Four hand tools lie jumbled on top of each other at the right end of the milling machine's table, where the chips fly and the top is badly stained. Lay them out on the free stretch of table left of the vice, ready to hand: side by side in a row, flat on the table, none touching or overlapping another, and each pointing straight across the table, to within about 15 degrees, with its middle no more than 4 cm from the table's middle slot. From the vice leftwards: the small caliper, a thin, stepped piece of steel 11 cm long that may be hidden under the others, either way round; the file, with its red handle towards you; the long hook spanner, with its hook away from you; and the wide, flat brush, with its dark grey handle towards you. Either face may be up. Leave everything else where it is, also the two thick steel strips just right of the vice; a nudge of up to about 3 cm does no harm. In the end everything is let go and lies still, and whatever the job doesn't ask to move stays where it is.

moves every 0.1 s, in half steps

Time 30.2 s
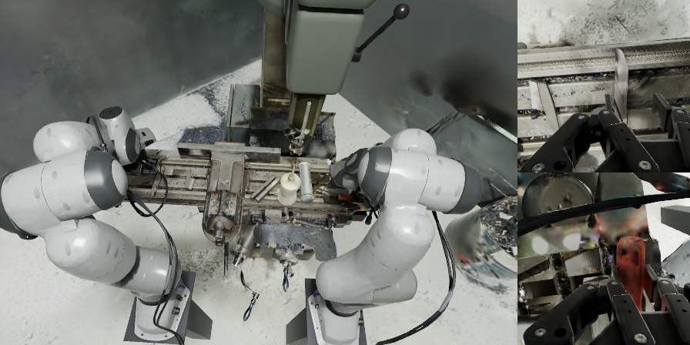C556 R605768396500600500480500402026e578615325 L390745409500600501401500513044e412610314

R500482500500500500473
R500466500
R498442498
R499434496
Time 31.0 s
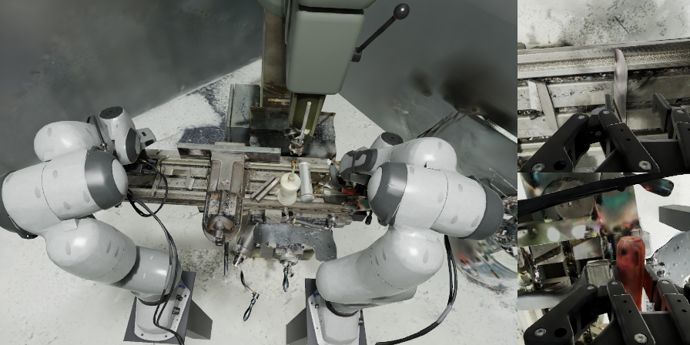C556 R604755396500600500480500402026e578611312 L390745409500600501401500513044e412610315

hold
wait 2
R492480487500502500490 L483484504
R484462473 L465466507502498500500
R469426451500506500490 L446446508
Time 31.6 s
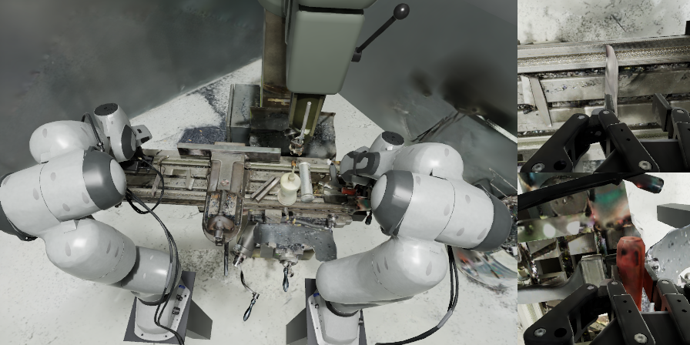C556 R602749392499600500479500402026e578610303 L385740410500600502401499512044e411610313

R461406436500508500490 L442440508502498498500
R448396430500508500490 L440440509502496498500
R440398428500510500490 L440440509
R424410438500510498490 L442440510502498498500
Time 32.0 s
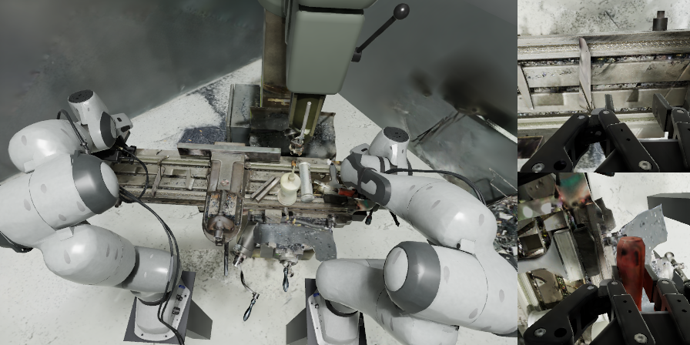C556 R591729379499600501472500404026e576613272 L372728413500600504400499509044e410610310

R413416445500510498490 L442438510502498498500
R391434460500510500490 L442440510502496498500
R379446470500512502490 L442440510502496498500
R371468485500512500490 L444442512502498498500
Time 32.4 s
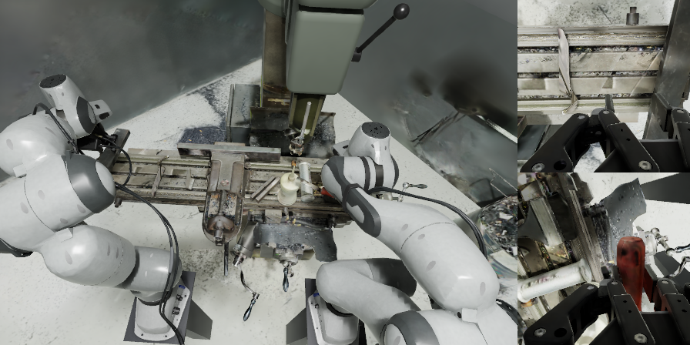C556 R568716371500600501465501406026e575619255 L359716415500600506400499506044e408610309

R369478495498510500490 L444446510502498498500
R366494507498508500490e509482536 L456458510
R365502513500510500490e504472555 L469466506502500498500
R364508516500510500490 L490486503
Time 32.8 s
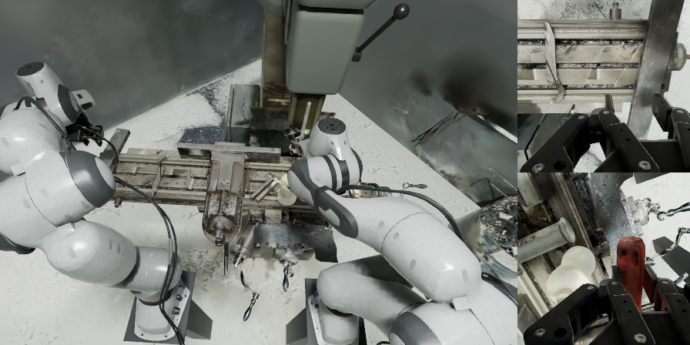C556 R541715372500600501459501409026e576616261 L351708417500600508400499505044e408610310

R366508517500508500490 L498496500
R366506521500508502490 L504502499
R366506521500510502490
R364508516500510500490
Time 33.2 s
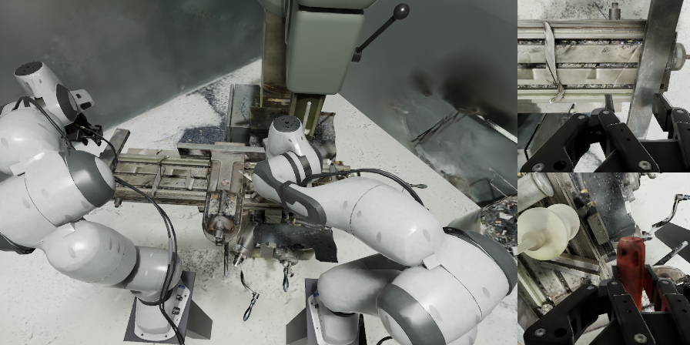C556 R514717375500600501453501412026e570611276 L351707417500600508400499505044e408610310

R364506516500510500490
R364510518500512500490
R370512521500512500490
R369518523500516500490
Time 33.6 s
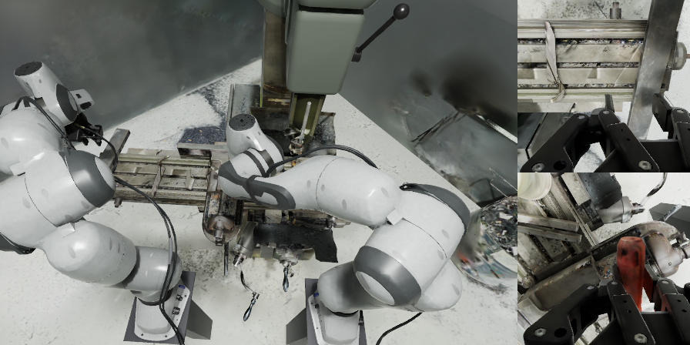C556 R486719378499600501445500416026e561610295 L351707417500600508400500505044e408610310

R369522525502522500490
R371530528502528498490
R370534529502530500490
R374540532500536500490
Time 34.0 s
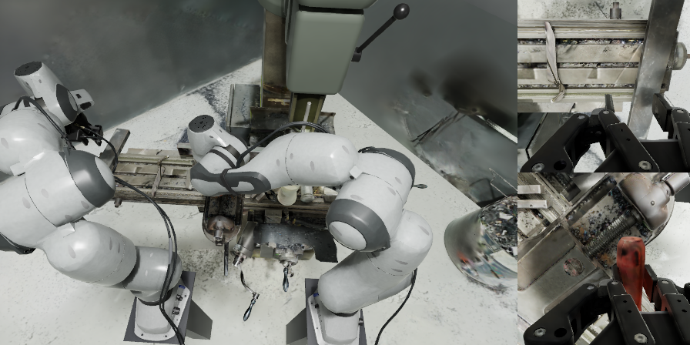C556 R459726383499600502429500430026e551616318 L351707417500600508400500505044e408610310

R376542532500540500490
R378550533502544498490
R380552535502546498490
R383556537502548500490
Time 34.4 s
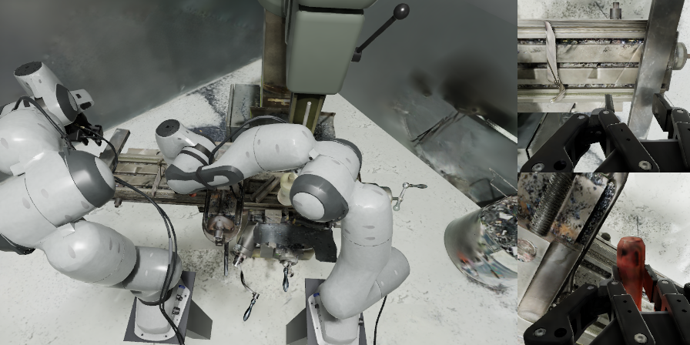C556 R435738389499600502410500457026e535631335 L351707417500600508400500505044e408610310

R383556537502550500490
R385560538502550500490
R385562538502550498490
R420576547502534498490
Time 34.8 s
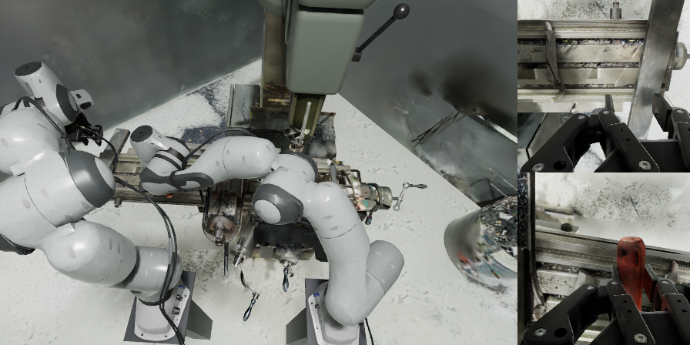C556 R412752396500600504400501491026e517653342 L351707417500600508400500505044e408610310

R454590552500518498490
R486582553500508502490
R495562548
R498536538
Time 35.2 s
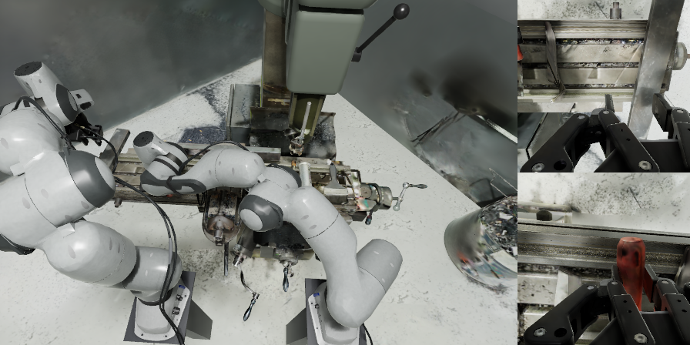C556 R409768405500600504400500497026e510671344 L351707417500600508400500505044e408610310

R498526538
R500520530
R497514518
R497508504
